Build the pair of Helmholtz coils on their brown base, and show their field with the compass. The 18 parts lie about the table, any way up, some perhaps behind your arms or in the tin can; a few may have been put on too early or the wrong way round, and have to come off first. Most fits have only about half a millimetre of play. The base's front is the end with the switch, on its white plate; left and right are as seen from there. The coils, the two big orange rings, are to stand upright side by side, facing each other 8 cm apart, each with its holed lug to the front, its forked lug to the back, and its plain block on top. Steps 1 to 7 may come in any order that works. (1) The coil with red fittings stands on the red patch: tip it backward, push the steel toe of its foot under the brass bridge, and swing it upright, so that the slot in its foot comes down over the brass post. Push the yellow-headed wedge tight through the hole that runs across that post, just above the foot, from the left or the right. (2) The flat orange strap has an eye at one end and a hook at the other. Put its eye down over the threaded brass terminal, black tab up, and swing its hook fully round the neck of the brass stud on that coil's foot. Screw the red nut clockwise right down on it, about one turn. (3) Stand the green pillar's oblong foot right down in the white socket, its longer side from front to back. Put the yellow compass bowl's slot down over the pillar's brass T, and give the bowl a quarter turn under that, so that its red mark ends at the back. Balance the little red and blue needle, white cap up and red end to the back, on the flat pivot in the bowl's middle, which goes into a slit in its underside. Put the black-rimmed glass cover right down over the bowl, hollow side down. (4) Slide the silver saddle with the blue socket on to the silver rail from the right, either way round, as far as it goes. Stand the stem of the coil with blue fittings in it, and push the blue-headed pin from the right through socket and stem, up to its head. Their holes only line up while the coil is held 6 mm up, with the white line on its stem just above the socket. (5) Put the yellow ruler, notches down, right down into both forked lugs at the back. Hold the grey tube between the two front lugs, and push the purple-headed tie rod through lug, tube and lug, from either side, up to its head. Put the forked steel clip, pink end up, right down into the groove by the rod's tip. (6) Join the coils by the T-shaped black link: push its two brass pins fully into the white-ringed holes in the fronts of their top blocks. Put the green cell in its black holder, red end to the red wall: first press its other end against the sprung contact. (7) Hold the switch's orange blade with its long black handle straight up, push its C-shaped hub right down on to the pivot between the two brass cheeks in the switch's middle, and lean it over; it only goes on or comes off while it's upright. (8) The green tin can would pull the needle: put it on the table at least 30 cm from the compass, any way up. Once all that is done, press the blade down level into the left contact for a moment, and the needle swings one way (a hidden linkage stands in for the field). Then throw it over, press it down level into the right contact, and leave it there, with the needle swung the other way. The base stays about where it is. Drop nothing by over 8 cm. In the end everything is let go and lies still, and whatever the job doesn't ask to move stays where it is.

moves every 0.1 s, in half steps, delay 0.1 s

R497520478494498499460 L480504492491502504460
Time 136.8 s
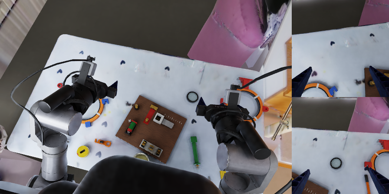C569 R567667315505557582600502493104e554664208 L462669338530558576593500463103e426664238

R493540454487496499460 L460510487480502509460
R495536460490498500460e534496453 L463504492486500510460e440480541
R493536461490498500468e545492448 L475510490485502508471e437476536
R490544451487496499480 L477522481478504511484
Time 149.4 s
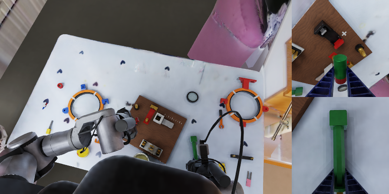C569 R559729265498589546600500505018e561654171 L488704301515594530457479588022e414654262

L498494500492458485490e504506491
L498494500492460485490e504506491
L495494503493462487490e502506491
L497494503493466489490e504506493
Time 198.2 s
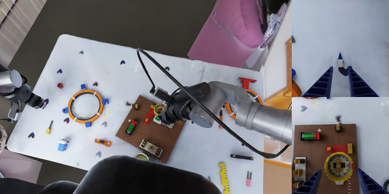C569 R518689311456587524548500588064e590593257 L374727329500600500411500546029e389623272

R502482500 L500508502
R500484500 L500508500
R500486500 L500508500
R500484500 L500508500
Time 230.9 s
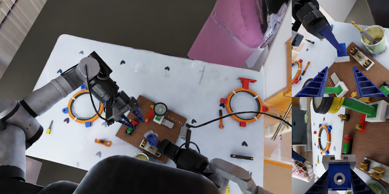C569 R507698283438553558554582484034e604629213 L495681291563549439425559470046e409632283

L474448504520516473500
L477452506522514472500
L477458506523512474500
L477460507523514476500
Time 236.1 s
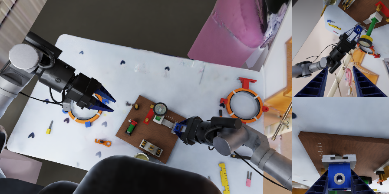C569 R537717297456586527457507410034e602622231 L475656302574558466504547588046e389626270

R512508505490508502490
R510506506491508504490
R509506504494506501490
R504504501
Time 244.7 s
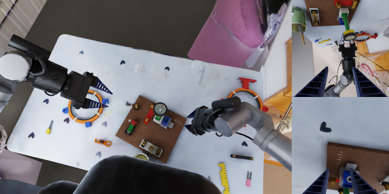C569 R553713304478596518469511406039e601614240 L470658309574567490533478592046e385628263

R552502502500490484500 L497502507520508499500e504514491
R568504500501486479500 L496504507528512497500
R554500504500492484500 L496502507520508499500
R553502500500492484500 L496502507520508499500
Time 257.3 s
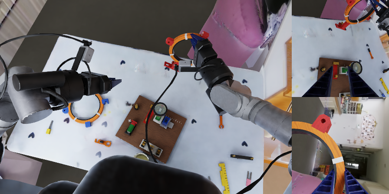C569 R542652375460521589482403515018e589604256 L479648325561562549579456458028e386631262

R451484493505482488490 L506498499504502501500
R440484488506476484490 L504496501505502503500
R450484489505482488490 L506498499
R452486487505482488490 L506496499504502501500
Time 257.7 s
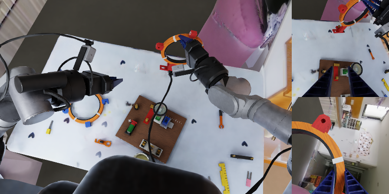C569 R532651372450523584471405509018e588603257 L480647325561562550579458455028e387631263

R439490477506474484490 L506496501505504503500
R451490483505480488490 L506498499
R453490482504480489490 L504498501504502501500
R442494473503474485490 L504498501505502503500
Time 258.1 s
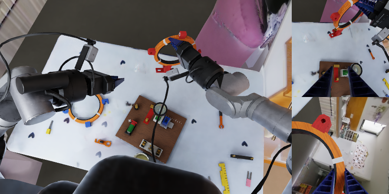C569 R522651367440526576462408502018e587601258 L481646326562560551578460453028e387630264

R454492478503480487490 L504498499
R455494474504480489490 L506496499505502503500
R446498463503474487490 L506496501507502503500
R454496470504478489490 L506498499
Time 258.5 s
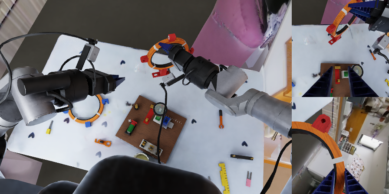C569 R511651360431532565454412494018e585596260 L482645326561560552578463450028e388630265

R460498468503478487490e491482506 L506496499502502501500
R453504458501474485490e489480507 L506496501505502503500
R462498468502480491490 L504496501
R463496464502478489490 L506498499502502501500
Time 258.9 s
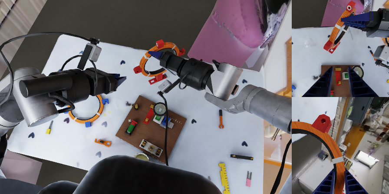C569 R503652353424537554448416485018e582591262 L483644326561559553578465449028e388630266

R460506452501472485490 L506496499504504501500
R465500463502476489490 L504498499
R472504459500478490490e492488502 L504498499504502501500
R473506449499474486490e494484501 L504498501
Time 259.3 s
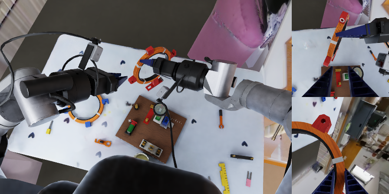C569 R497655343420545539444420477018e578586264 L484644326562558553578466446028e389630267

R475498463500480492490 L506498499502502501500
R479500464500480492490 L504498499503502503500
R483504461500480490490 L502500500
R485502462500482492490 L502498500502500501500
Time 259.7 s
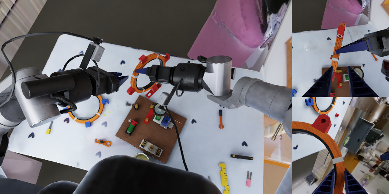C569 R492656334418551526443424469018e576584264 L485643326562558553577468445028e389630267

R487500472501486494490
R489500478501488496490 L502500500502500501500
R490498482501490496490 L502500500
R492498485499492496490
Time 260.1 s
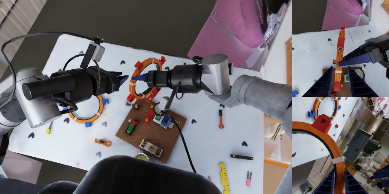C569 R490657329418554518443426465018e576582265 L485643327561557554577469445028e389630268

R493496489500494498490e508508498 L501500498
R492496492501494498490e512512497 L501500498500502500500
R495496495 L502500500
R494496493500496500490
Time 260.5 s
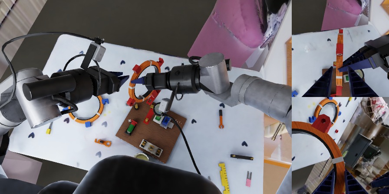C569 R489657326418556514443427463018e576583264 L486642326562557554577469444028e389630268

R496498491500494498490 L500502500502500501500
R495498495
R496494501
R499496502
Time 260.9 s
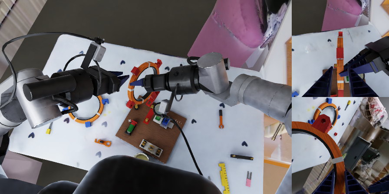C569 R489658324419557512443427462018e576583265 L486642327562557554577470444028e389630268

R499496502
R499496504
R499496504
R499496504
R499496504
R499496502
R499496502
R499496502
R499496502
R499496502
R499496502
R499496502
R499496502
R499496502
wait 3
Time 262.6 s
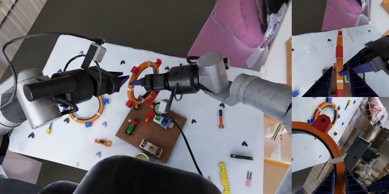C569 R488657325419557512443427461018e576583265 L486643326562557554577470443028e390630268

hold
L511510512
L520520522
L520520522
L517516519
L514514517
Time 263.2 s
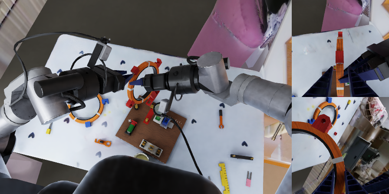C569 R488657325419557512443427461018e576583265 L490646330562557554577470443028e393632270

L511512514502500500500
L506508509
L506506507
L506508507
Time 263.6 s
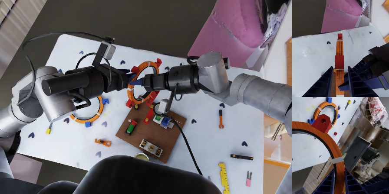C569 R488657325419557512443427461018e576583265 L492648332562556555577471443028e395634271

L506506509
L506506509
L506506509
L505504505
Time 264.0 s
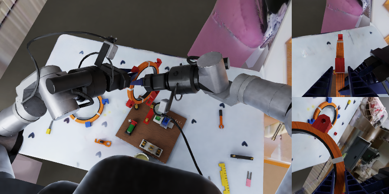C569 R488657325419557512443427461018e576583265 L493649333562556555577471443028e396634271

L501502504500500500471
L500500502500500500471
L500500502500500500485
L500500500498502500485
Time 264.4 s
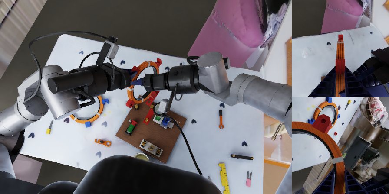C569 R488657325419557512443427461018e576583265 L493649334562556555577471443016e396634272

L500500500498502500485
hold
hold
hold
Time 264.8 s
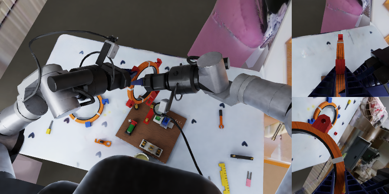C569 R488657325419557512443427461018e576583265 L493649334562557554577471443016e396634272

hold
R500500500500500500514
R500500500500500500511
R500500500500500500509
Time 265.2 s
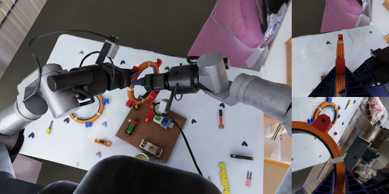C569 R488657325419557512443427461028e576582264 L493650334562557554576470443016e396634272

hold
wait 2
R526486496
R550468492
R560474484497508503508
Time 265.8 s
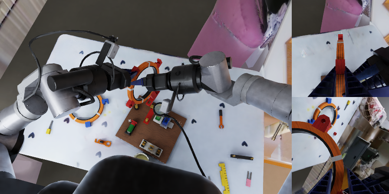C569 R493654324419557512443427461028e579582262 L493650334562557554576470443016e396634272

R551490471492514508508
R542514459485520516500e569526453
R534528455482524519500e572546450
R531534449478526522500
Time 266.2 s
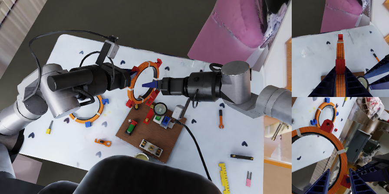C569 R503655318416551520446420475035e591583253 L493650334562557554576470443016e396634272

R529530450480526521500
R530530452480528519500
R529530450480528519500
R531530449480526521500
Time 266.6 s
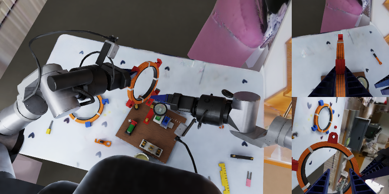C569 R509661309414542531455411496035e602592241 L493650334562557554576470443016e396634272

R532532451480526521500
R532532453480528521500
R532532453480528521500
R532532453480528519500
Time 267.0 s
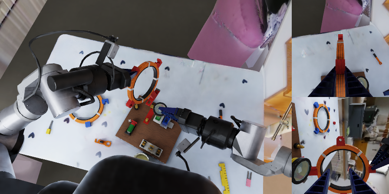C569 R516667300416534542470406516035e609602227 L493650334562557554576470443016e396634272

R532530453480528519500
R534530451480528521500
R534532453480528521500
R534532453480526519500
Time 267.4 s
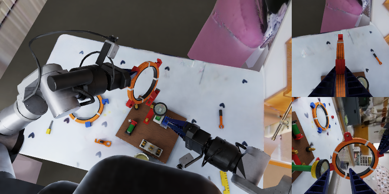C569 R523673291421528554489406533035e611608213 L493650334562557554576470443016e396634272

R534532453482526519500
R534532453482528519500
R534532453480528519500
R534532453480528519500
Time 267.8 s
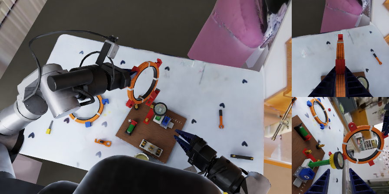C569 R530679282429526566509411545035e611611203 L493650334562557554576470443016e396634272

R534532453480528519500
R532534451480526521500
R532534451482526519500
R531534456481524517500
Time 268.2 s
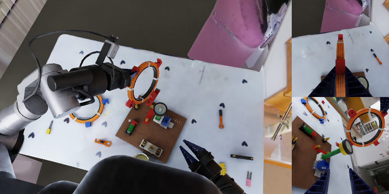C569 R537685273439525575531420552035e611612196 L493650334562557554576470443016e397634272

R527528459483522516500
R517516477492512508500 L512506505494498510490
R504508489497504503500 L521514511488498519490
L532510515483500525490
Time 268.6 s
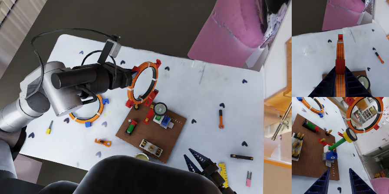C569 R540688268445527579541426554035e610613193 L495651335557563552579474445016e402631278

L535510516478500528490
L537504518478500530490
L535502518480498529490
L535500518480498529490
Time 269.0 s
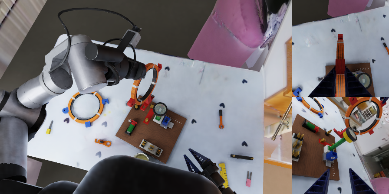C569 R540688268445527579541426554035e610613192 L501652338542581542584483448016e419622291

L535502518478498530490
L533514519478498530490e594424531
L531526517479498532490e595426521
L531544511484498526490
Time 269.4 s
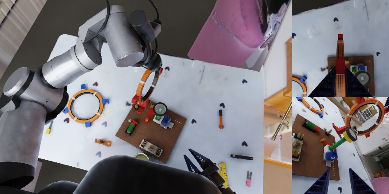C569 R540688268445527579541426554035e610613192 L508655342523593529587494450016e438611297

L534550498486498518490
L528548495489498515490
L518532500494498510490
L517522494e522488497
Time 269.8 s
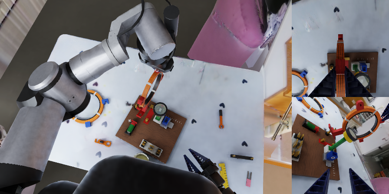C569 R540688268445527579541426554035e610613192 L515663342513597522587499451016e452607297

L518516490e512488499
L518514490
L514512490
L512510491
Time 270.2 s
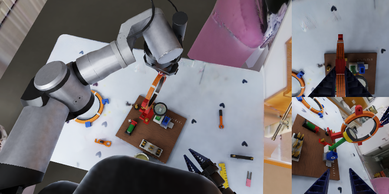C569 R540688268445527579541426554035e610613192 L518666340513597522587500451016e455606296

L509508494
L508508492
L509508494
L509510494
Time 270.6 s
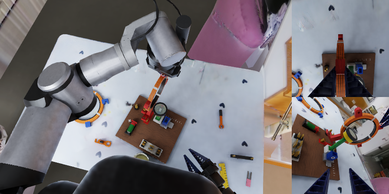C569 R540688268445527579541426554035e610613192 L520667339513597522587500451016e456606296

L507508494e504490501
L503504495e500490502
hold
hold
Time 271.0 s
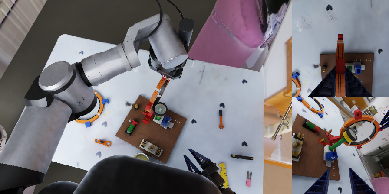C569 R540688268445527579541426554035e610613192 L521668338513597522587500451016e457605296

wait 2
L499506502
L499510504
L501514504
L502510500
